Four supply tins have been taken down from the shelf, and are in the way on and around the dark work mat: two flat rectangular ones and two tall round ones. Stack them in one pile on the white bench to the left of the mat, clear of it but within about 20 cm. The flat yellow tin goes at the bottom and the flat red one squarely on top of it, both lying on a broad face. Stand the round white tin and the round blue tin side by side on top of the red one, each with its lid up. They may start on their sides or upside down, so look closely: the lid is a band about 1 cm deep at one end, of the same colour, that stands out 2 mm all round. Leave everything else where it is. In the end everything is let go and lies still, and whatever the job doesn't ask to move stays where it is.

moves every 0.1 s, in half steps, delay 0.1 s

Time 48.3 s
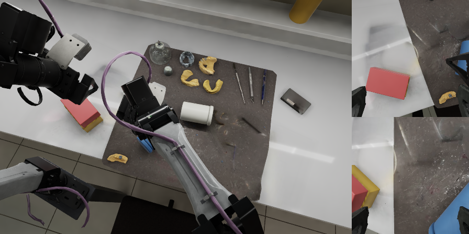C569 R479661315468586540585544473088 L446626321525588541583503444090

R569442503476542523500 L542542468511502494500
R568444501476542523500 L543542470511500494500
R570448501474542524500 L543542470511500494500
R571454498474542522500 L545540471510500492500
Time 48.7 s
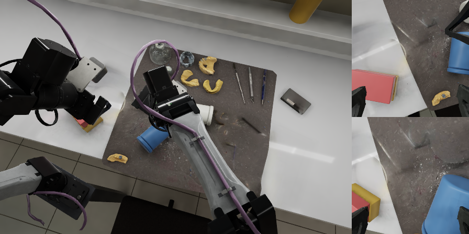C569 R489659317469588535572546448088 L453634313528587541579504439090

R570458499474542522500 L545542471510500492500
R569466497471542521500 L545542471511498490500
R566474494469540521500 L546542469511498490500
R566482494467540520500 L546540469511498488500
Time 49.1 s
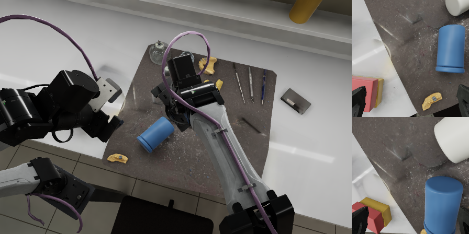C569 R501654319467589532554545429088 L460643306531585542575505434090

R563498493464540519500 L547538471510500486500
R562508489462540520500 L547538471510500486500
R559508488460540520500 L549538470511500483500
R557504488462540520500 L551538469510502481500
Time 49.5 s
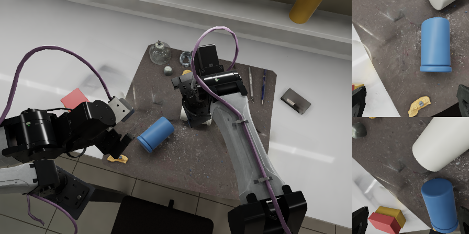C569 R511654320465590525533537413088 L467651298537583542571504430090

R556502491462542520500 L551544476509500482500
R555504487462542520500 L552550484509500484500
R554508483460542520500 L549552500507498485500
R551512482460540520500 L543550513506496487500
